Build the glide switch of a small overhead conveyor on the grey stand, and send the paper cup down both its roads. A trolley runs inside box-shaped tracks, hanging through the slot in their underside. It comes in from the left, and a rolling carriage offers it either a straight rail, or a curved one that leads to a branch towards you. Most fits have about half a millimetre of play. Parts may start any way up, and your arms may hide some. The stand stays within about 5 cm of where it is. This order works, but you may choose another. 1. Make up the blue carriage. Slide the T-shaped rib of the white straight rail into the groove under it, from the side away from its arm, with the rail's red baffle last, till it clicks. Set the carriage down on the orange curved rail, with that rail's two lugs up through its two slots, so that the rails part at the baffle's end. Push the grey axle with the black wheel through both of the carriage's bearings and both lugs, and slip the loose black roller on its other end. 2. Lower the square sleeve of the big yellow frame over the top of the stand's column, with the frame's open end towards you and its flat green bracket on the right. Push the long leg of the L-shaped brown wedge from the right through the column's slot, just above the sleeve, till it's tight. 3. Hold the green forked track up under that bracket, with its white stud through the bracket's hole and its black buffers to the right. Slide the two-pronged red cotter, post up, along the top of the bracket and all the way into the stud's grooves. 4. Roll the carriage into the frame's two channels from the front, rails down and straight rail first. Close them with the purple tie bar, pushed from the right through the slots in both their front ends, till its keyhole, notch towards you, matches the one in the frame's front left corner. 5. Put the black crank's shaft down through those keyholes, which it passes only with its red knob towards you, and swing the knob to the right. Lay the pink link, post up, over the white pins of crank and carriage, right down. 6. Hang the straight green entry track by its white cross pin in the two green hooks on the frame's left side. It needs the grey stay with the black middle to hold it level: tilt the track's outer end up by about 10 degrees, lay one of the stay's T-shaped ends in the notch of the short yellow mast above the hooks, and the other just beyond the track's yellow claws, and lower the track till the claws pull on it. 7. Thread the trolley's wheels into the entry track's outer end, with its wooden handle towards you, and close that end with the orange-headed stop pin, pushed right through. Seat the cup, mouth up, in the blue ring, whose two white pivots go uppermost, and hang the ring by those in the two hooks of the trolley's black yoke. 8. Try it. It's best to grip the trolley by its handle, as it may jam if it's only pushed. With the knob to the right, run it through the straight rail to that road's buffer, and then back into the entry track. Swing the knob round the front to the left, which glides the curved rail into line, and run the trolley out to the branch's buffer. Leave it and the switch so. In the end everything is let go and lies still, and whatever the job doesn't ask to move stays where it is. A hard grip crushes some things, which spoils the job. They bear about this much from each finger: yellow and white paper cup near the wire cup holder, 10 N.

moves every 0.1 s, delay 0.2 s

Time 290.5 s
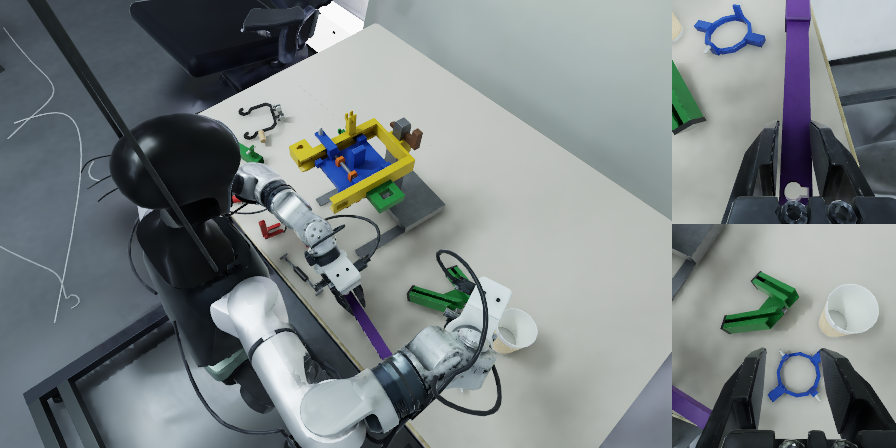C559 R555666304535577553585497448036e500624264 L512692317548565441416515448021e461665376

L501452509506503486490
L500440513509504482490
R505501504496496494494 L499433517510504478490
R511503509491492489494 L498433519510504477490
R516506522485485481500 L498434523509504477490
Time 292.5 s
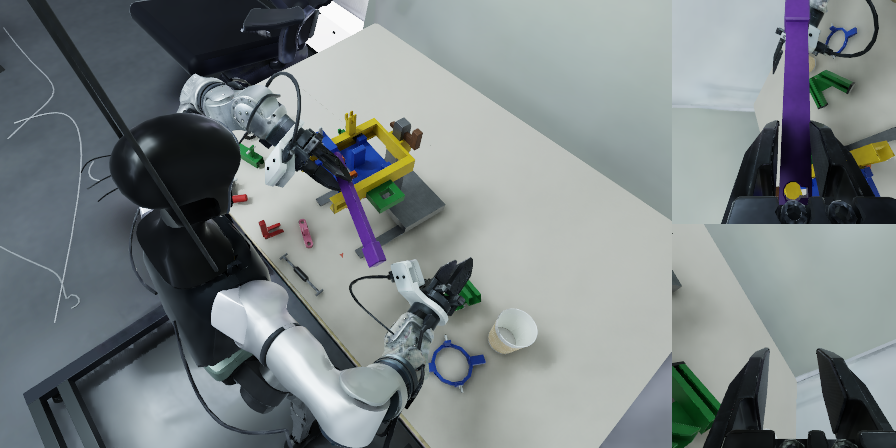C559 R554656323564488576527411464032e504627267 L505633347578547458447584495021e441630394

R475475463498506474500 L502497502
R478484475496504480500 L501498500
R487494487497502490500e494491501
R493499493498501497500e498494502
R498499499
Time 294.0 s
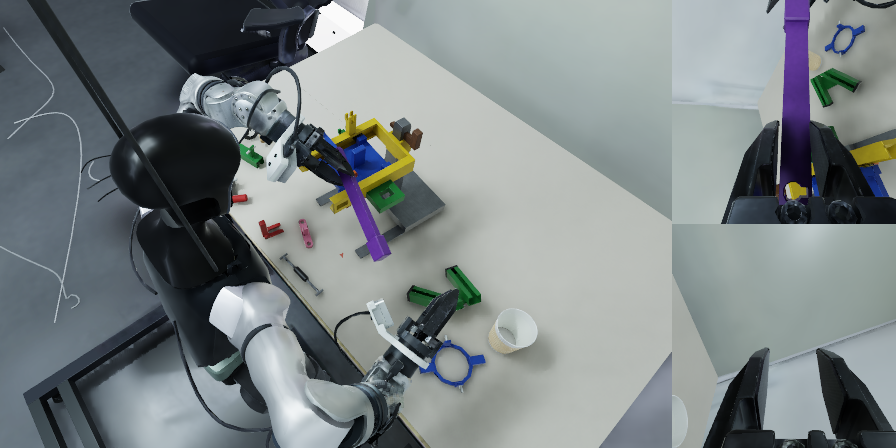C559 R545645308562466571490407464032e496621263 L506631348579545459448585494021e441630394

R496502513499493498500
R491504526498486496500
R483505541500478494500
R479506546501474493500
R478504539505476492500
R479502531508480491500
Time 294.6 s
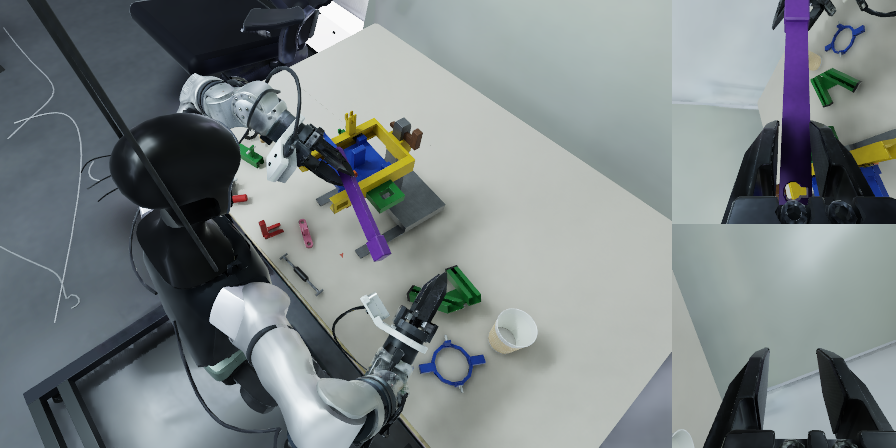C559 R540647320543463582496408461032e501625265 L506631348579545459448585494021e441630394

R484496515511487490500
R489493506513492489500
R496490490513500488500
R501489481513505487500
R506487467510512484500
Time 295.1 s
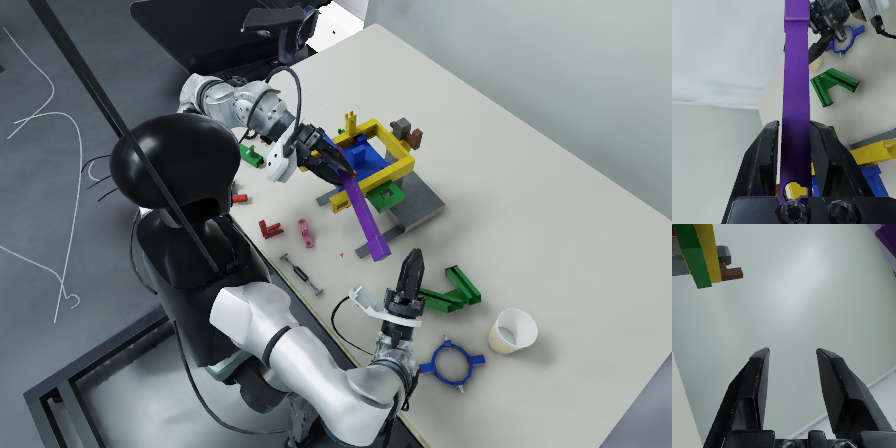C559 R533647326522446582493416447032e507632267 L506631348579545459448585494021e441630394

R508474462510515478500
R505450458512516466500
R503446448507520462500
R482450466504513459500
R462453494501501456500
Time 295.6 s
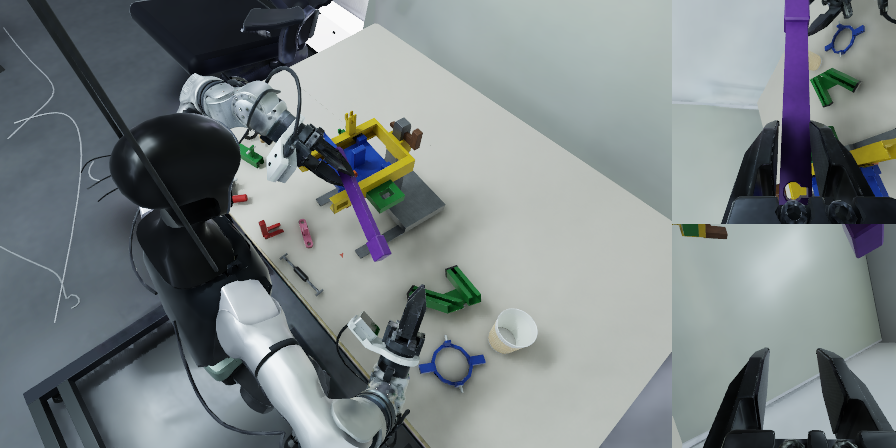C559 R536648306532440573466421450032e499638259 L506631348579545459448585494021e441630394

R458473516500494466500e481514489
R466490519497496477500e485518492
R476500520496499484500
R480504521494500487500
R486505519495502489500
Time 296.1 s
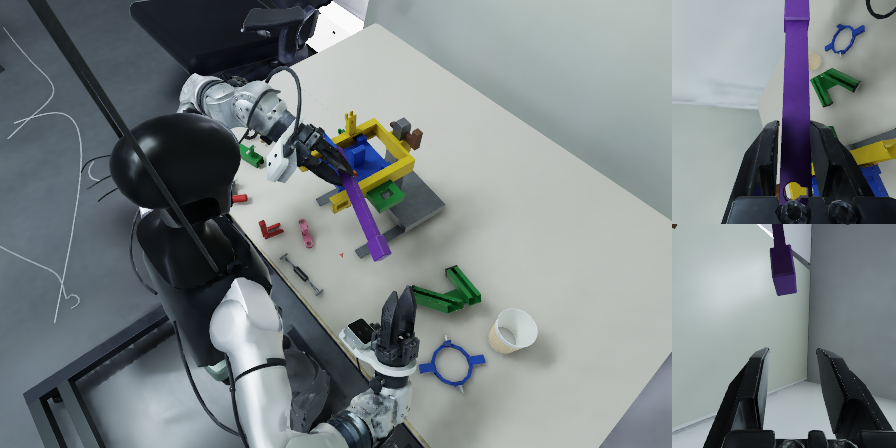C559 R523638308503433574434443451032e489642252 L506631348579545459448585494021e441630394

R490505516496503490500e494517499
R493504512497504493500e493517499
R495504509497503495500
R496503507497501498500
R498500503
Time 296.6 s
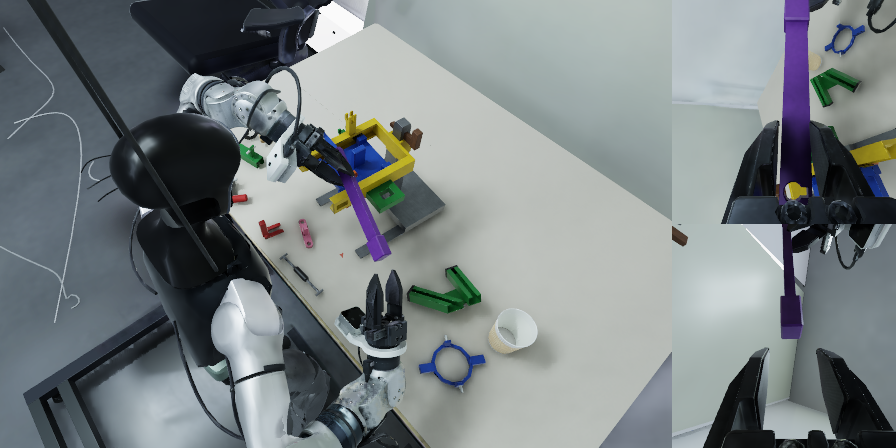C559 R519640314498437578425450457032e487647252 L506631348579545459448585494021e441630394

hold
hold
hold
hold
hold
hold
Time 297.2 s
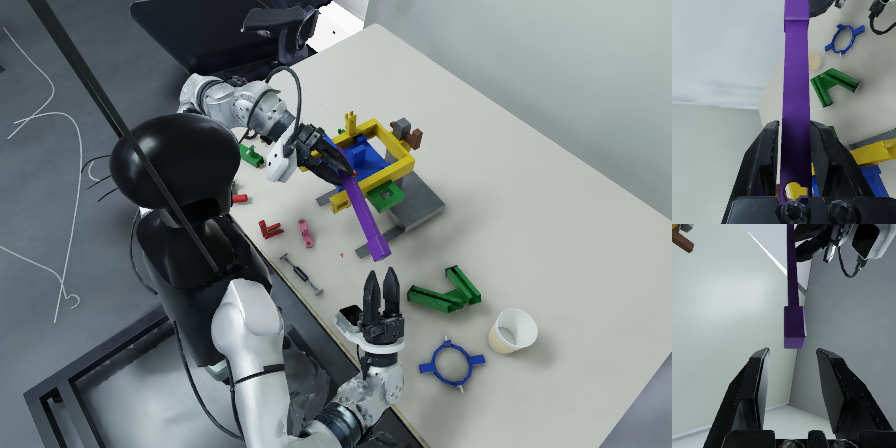C559 R518640315498438578424450458032e487647252 L506631348579545459448585494021e441630394

hold
hold
hold
R499495504
R498491508499500499500
R498488513
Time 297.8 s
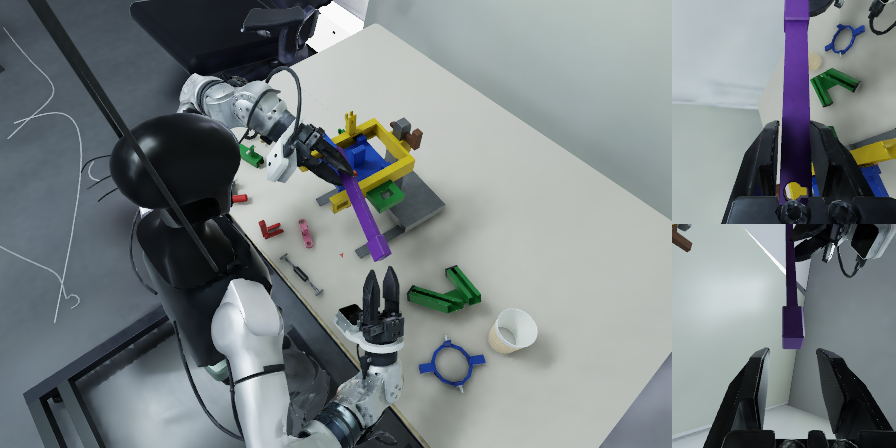C559 R518640315498438578424450458032e487647252 L506631348579545459448585494021e441630394

R499487516
R500489513
R500492509
R501496504
R500497502
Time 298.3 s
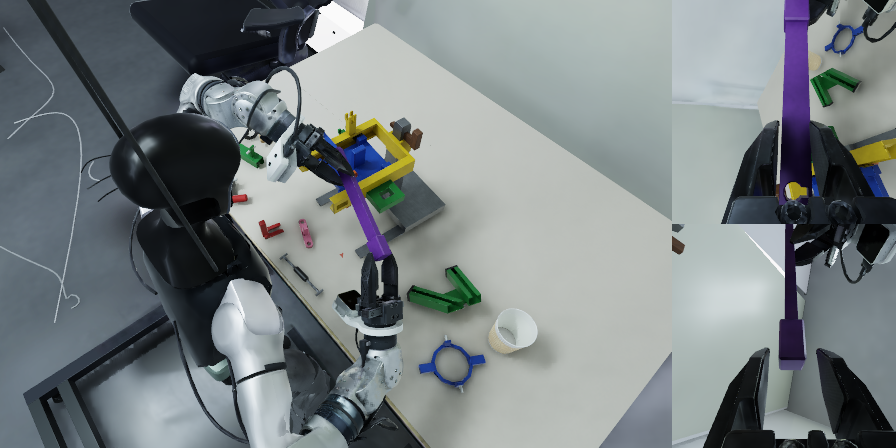C559 R517636321497439579424450459032e489647252 L506631348579545459448585494021e441630394

R500498500500500500469
R500499500500500500469
R501499500500500500483
R501499500500500500484
R500499500500500500484
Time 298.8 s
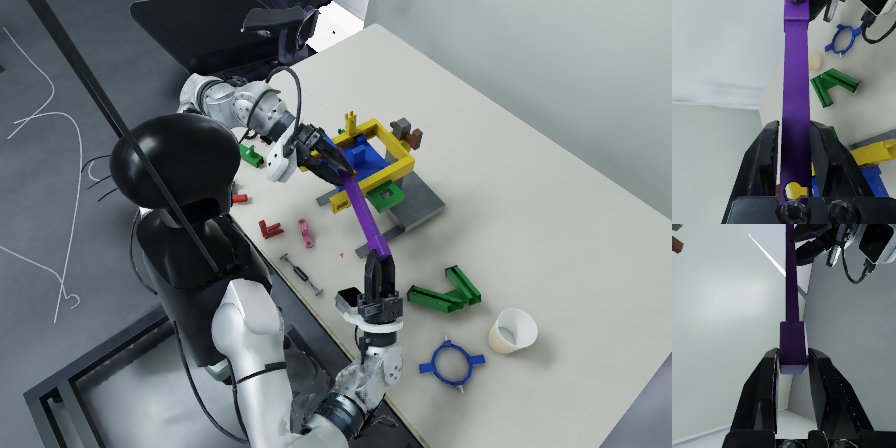C559 R517635321497439579423450459018e489646252 L506631348579545459448585494021e441630394

hold
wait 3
L500500500500500500514
L500500500500500500513
L500500500500500500510
hold
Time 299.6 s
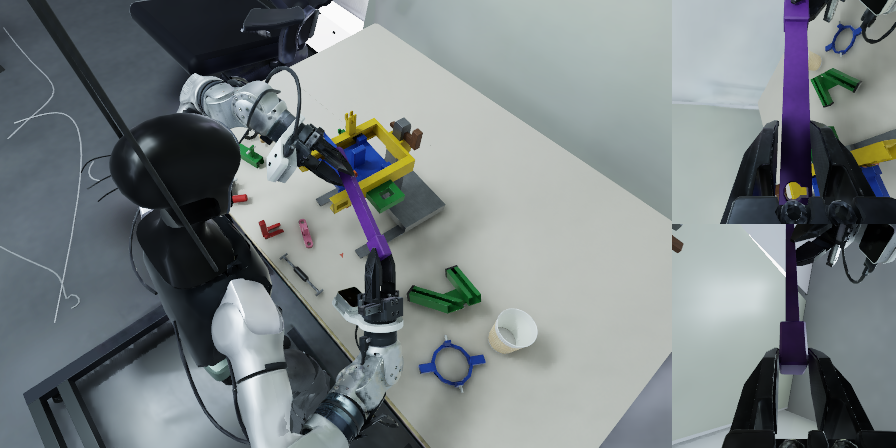C559 R518635321497439579423450459018e489646252 L506631348579545459448585494031e441630394

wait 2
L494497503
L490495505
L487494505
L490497500
L491499499
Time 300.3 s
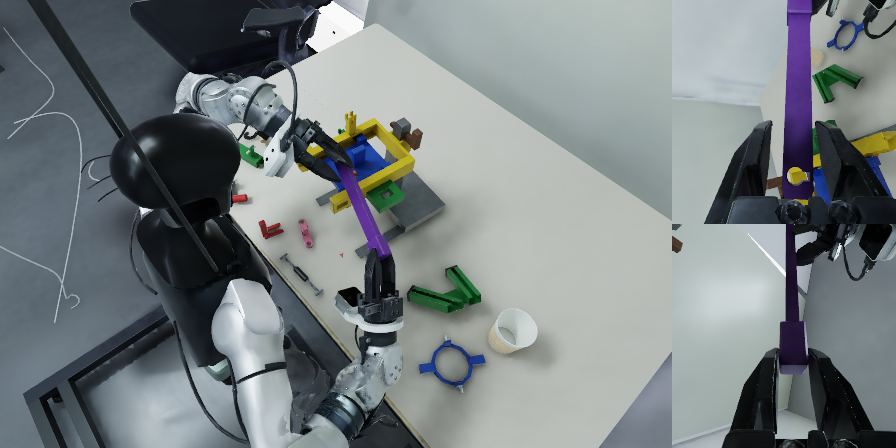C559 R518635321497439579423450459018e489646252 L504629350580545460449586493031e439630395

L492499498
L491499500
L490499499
L490499499
L492500498
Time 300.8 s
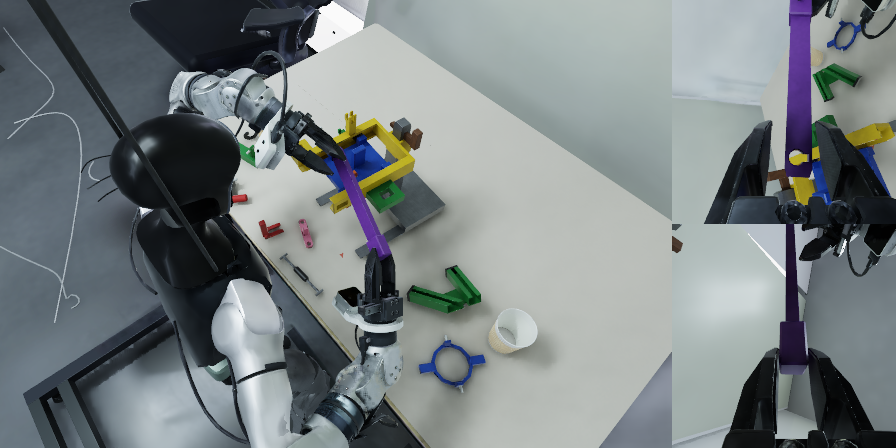C559 R518635321497439579423450459018e489646252 L501628352580544460449586492031e436630395

L494502497
L496503497
L497504497
L498504497
L498504497
